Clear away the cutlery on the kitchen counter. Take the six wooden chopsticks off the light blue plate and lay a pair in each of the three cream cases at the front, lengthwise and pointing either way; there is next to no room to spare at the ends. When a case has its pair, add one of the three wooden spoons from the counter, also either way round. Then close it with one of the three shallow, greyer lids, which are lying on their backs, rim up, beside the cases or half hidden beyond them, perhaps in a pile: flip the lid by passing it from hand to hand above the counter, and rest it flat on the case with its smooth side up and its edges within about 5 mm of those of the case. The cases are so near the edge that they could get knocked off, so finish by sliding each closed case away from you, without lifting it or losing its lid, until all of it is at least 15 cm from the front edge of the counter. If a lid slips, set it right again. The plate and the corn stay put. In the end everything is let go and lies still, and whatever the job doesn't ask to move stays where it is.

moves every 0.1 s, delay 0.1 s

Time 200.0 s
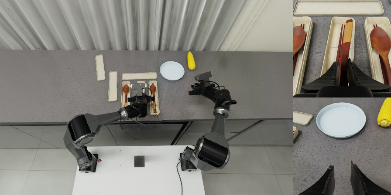C559 R569673375473562574594500534016 L496691370500568574600501500010

L489512508504500514491
L491506506504500510492
L494500505503500506491
L496498502502500503491
L498498501
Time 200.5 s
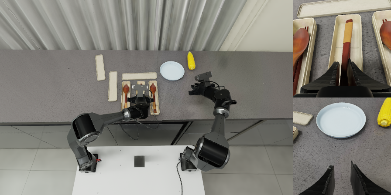C559 R569673375473562574594500534016 L494695371493565576599512499010

hold
hold
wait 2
L499502501
L498503501500501500492
L498508501
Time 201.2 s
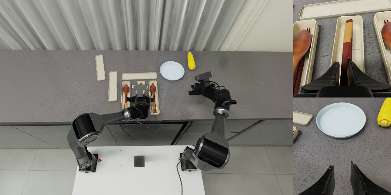C559 R569673375473562574594500534016 L494695371492565576599513499009

L499513501
L501514501
L502515502
L502510502
L501505501
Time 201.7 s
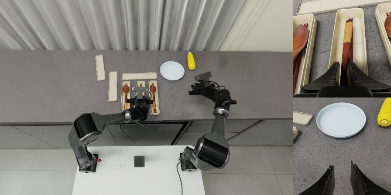C559 R569673375473562574594500534016 L493699371493564576599514498009

L500502501
hold
hold
L500501501499500498514
L500501501499500498507
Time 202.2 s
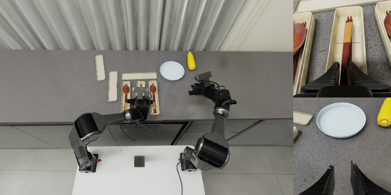C559 R569673375473562574594500534016 L494700372493564576599514497011

L500487499
L501473498500501500500
L493466503495502501500
L485463508489502502500
L484476512482507505500
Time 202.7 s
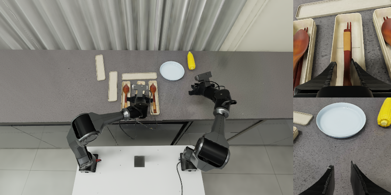C559 R569673375473562574594500534016 L492693373494568573599515495016

L486490513476512506500
L497500514475521504500
L506505514475526501500
L516506518479532497500
L523503520482534492500
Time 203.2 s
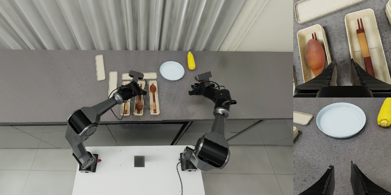C559 R569673375473562574594500534016 L486693380499589546593518468016

L527496525489537486540
L530489529494539481540
L530480536502540477539
L530473540508539474519
L526466544515537471507
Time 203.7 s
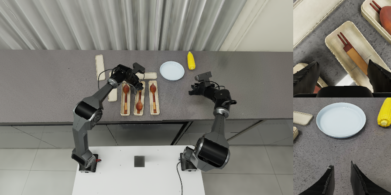C559 R569673375473562574594500534016 L490695392531592524565498424068

L523460547521535470500
L516461550525531469500
L511463551527527469500
L511474539521519474500
L512482527514513478500
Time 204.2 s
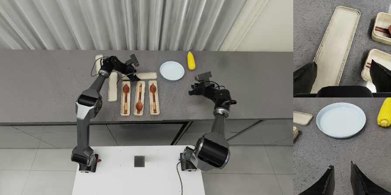C559 R569673375473562574594500534016 L489695411563574521527504404068

L515483514507506483500
L519480507503502485500
L519471504503500485500
L518464504504499485500
L518460503505499485500
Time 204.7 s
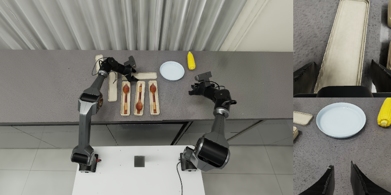C559 R569673375473562574594500534016 L489703413567573517521503402068

L518459503505498485500
L518459503505498486500
L517460503505498486500
L515462503504498487500
L514467503504498488500
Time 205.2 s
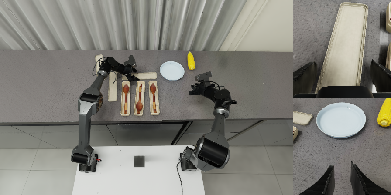C559 R569673375473562574594500534016 L490699414570569519521505402068

L511476502502499490500
L508486501500499493500
L505494500499499496500
L503498500
hold
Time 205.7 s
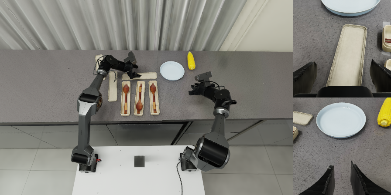C559 R569673375473562574594500534016 L493693415575563521523506403068

hold
hold
hold
hold
hold
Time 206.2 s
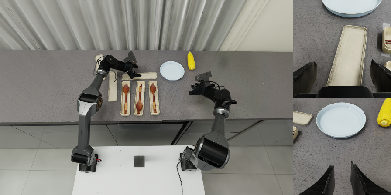C559 R569673375473562574594500534016 L493693415575563521524505403068

L501512499499502500500
L501523500497504500500
L501529500497504500500
L499533500497503501500
L498528500
L498525500
L498519500
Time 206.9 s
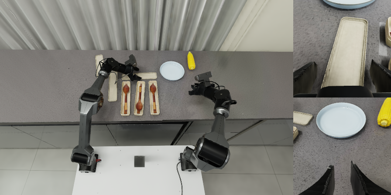C559 R569673375473562574594500534016 L494701415576563518521504402068

L497514499
L497511499
L497509498
L497509498499501500492
L497509498499501500492
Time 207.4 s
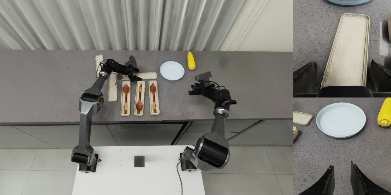C559 R569673375473562574594500534016 L494702415576563518521503402067

L498507499499501501495
L499504499
L499502500
hold
L499501500499500500492
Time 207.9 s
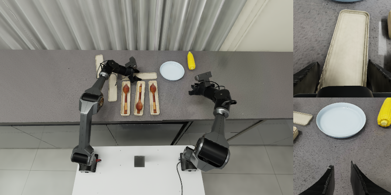C559 R569673375473562574594500534016 L494704415576563518520503402061

L499501500500500500492
L499500500500500500494
L499500500500500500494
L499501499500500500494
L499500500500500500486
hold
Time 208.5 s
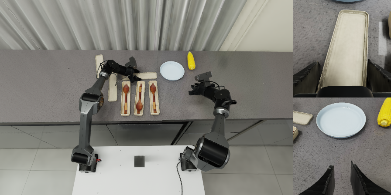C559 R569673375473562574594500534016 L494704415576563518520503402059

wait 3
L500489499
L501477498501498500490
L502469498
L503462498503498500490
L503468498503499499490
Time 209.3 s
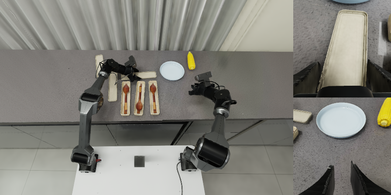C559 R569673375473562574594500534016 L493701415575564518522502403059

L503477498503499499490
L503486499
L503490500
L503491500
L503492500
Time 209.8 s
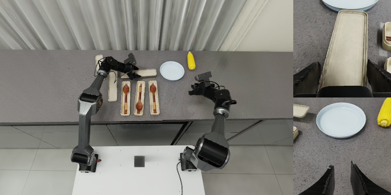C559 R569673375473562574594500534016 L493696414575563519523503403059

L503493500
L503495500
L503497500
L502499500
hold
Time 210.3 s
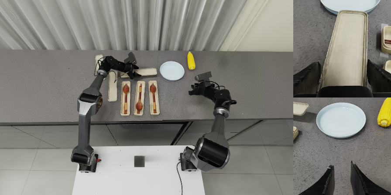C559 R569673375473562574594500534016 L494694414575562520523504403059

hold
hold
L501495499495494499490
L501489497490489497490
L502483495482480493490
L503479493477474491490
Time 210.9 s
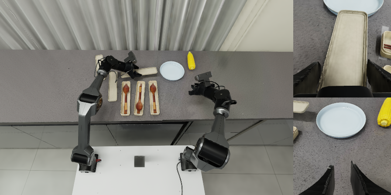C559 R569673375473562574594500534016 L494691414575563523533495406059

R491498509499503509500 L502479493473470489490
R483495518497506518500 L502480493472469488490
R470492530494511530500 L501482492473469487490
R462491538491514538500 L500483493473469487490
R456490539488515542500 L499484493474469486490
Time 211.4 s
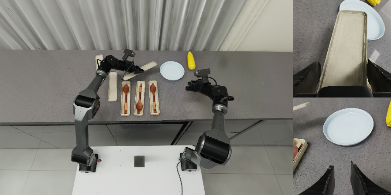C559 R560671382464558573593525526016 L495682410573561531564456437059

R453490538486515543500 L498485493474469486490
R450490535483514543500 L498486493474469485490
R448491533482514543500 L497487493475469484490
R445492529480512541540 L496488493475470483490
R443492526479512541540 L496489494476470483490
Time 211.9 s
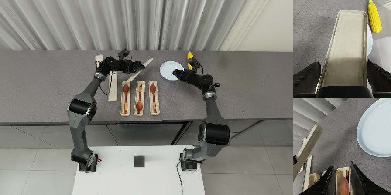C559 R538670396446550568565576496030 L496674404570559539568427490059

R440492522477511539540 L495490494476470482490
R438492519476510539522 L495491494476470482490
R437493515474509537509 L494492494477470481490
R437493511474508536500 L494493494477471481490
R447496507477506529500 L493495495478472480490
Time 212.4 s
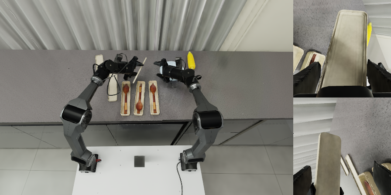C559 R512672404432543560517588456072 L495667398568556548539418542059

R458499504481504522500 L493496495478472480490
R476496501490502513500 L494500499482477485490
R489491499497501506500 L495504502486482489490
R497486497 L496507506493489495490
R499484496504499501500 L496509509498494499490
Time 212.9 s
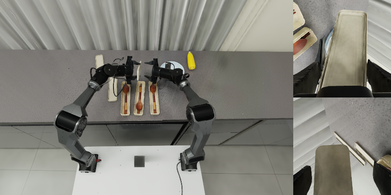C559 R502676406428541556498579439072 L493663393566554552505428569059

R499484496504499500500 L496509510501497502490
R499484495504498500500 L497509511502498503490
R499485495504498500500 L497509511502498503490
R499488496503498500500 L497508511502498503490
R499492496 L497508509502498503490
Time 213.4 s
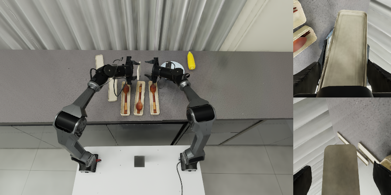C559 R502673406428539557497581441072 L493663394565554554503427569059

R499497498 L498508507
L499507505
L500505502
L501502501
hold
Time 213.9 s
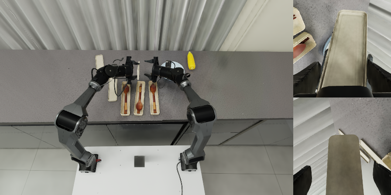C559 R502671405427539557498581441072 L492666396563555555504427568059

hold
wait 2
R491502501500499500500
R481504501499498500500
R472504501499498500495
R468506502499499500495
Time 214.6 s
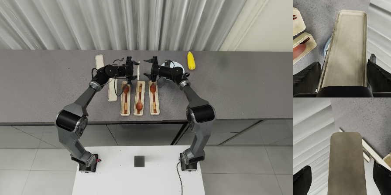C559 R498671405426539555500582442070 L493666396563555555505427568059

R479505503499501500491
R491504504499502500493
R500504504499503500489
R501503504499503500492
R501503504499503500488
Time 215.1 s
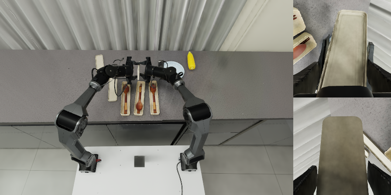C559 R492672404425539553501581442057 L493666396563555555505427568059

R501503503499503500489
R501503503499502500490
R501503503
R501503502
R501502502
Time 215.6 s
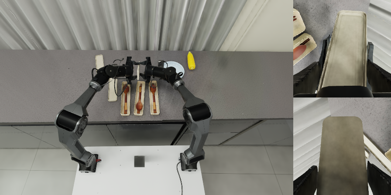C559 R491672405425539554501581442056 L492666396563555555505427568058

R501502502
R501502502
R501502502
R501501501
L500498499
L500498499
L500498499
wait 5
L500499499500500499515
L500499499500500500515
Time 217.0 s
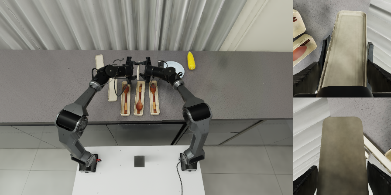C559 R491672405426539554500581441056 L492666396562555555505427568061

L482500500500500500511
R498497496 L463503501
R490488484504493496490 L446507502509505512500
R484480473507490492490 L439512502518510523500
R473486457509483482490 L439515499524515531500
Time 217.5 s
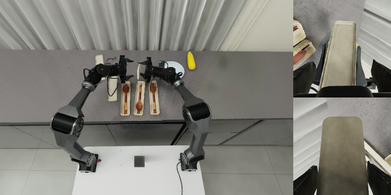C559 R493673405428541555502582442056 L479663396561554558511421561072

R463495445510477474490 L440517496525517534500
R464510445510476466490 L441518492524518535500
R472520451510478463490 L443519490522518536500
R484524463513482461490 L445519487521519536500
R491524473515485461490 L447520486520519536500
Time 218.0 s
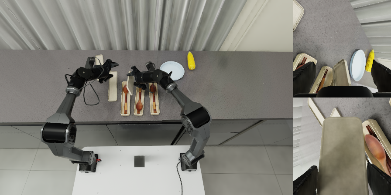C559 R479678383435567536554574460056 L455664394550556566558422523072

R496520485519489461490 L450521483518520536500
R498517494522491461490 L452522481517520537500
R498514504526493462490 L455523479516520537500
R496512511528493463490 L456523477515520537500
R490512516530493465490 L460524476513520536500
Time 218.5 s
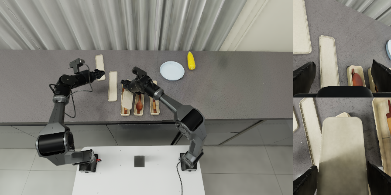C559 R478686377470583547590541486056 L435667386538558572590459485072

R485513519531492467490 L462524475511520535500
R486519517524493475490 L472524479508517529500
R490522515517495483490 L479523483504514522500
R495512511511496491490 L490520490500509511500
R499503510509497495490 L497519495497506503500
